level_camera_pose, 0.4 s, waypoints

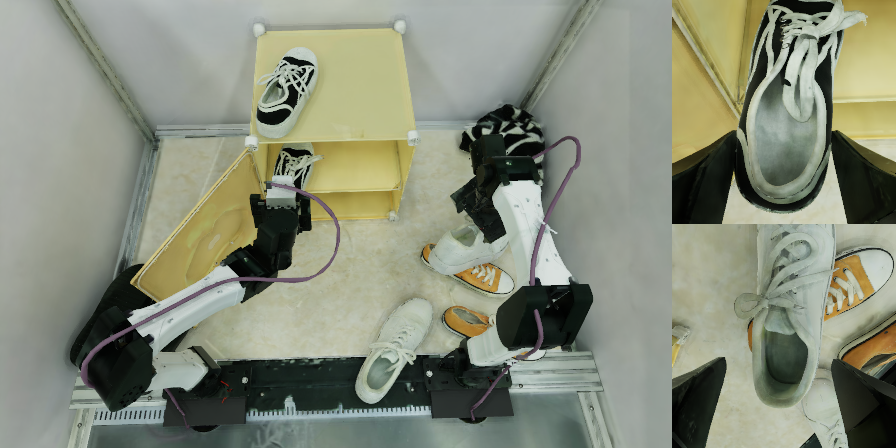R 320 794 425, 32 93 20, 51 1 -86, 85. L -120 770 465, -2 22 98, 100 3 2, 70. Camera 996, 0 88 47, 100 0 0
R580698356532593520551501414085 L470693366498522598600503502070

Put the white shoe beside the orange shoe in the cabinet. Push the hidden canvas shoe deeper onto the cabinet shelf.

R580698356532593520551501414086 L472694378495522597600500505029
